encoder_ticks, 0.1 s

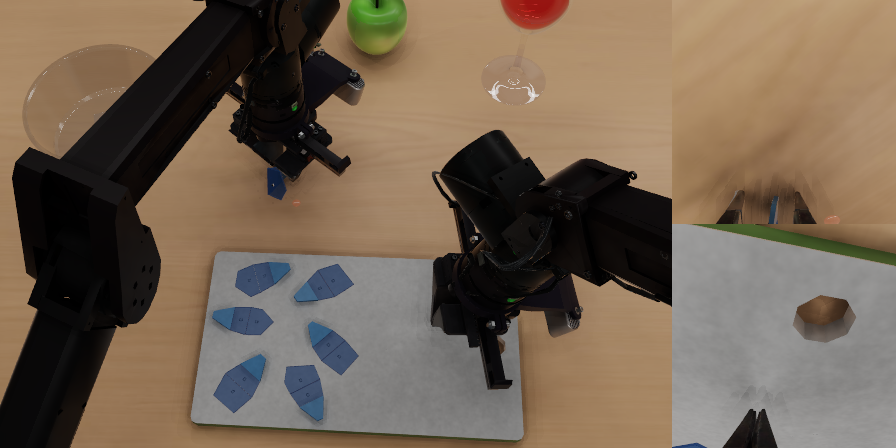R joints 34 101 65 -40 -14 118, 274 -65 33, 1 33 -94, -99 -12 -5, 0. L joints -25 152 147 -84 -1 16, 461 96 15, -1 0 -100, -65 -76 1, 23. Camera 3 2 722, 48 4 -88, 2 -100 -4
2434,3201,2791,1590,1886,3389,0,1765,3780,3726,1094,2039,2232,23

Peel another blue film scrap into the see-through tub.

2434,3201,2791,1590,1886,3389,0,1765,3781,3726,1094,2039,2232,21
